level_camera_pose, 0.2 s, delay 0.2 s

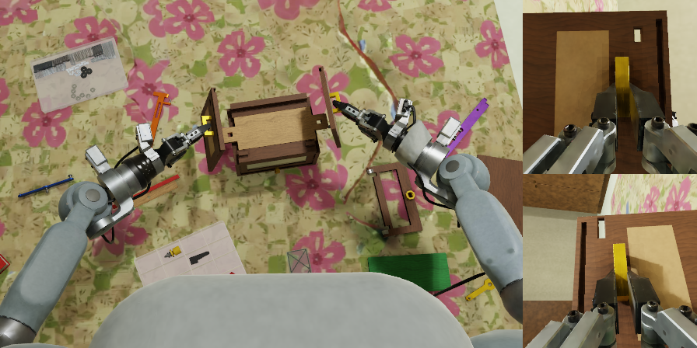R 162 975 410, -79 17 59, 24 97 4, 10. L -117 986 362, 74 25 63, 27 -96 5, 10. Camera 1200, 0 97 26, 100 0 0
R540744353421517559524597504010 L471747341574525563527404505010

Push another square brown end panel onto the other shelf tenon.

R540744353421517559524597504000 L474747342575522562525403504000
